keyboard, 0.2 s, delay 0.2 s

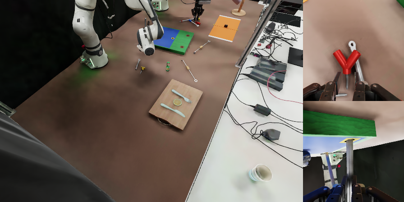R -72 740 1220, -11 17 98, -99 -10 -10, 12. L 429 808 1541, -5 95 -30, -92 -16 -35, 28. Camera 845, -2 83 56, 100 2 0

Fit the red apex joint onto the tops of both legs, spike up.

R> x12 L> f3 x1
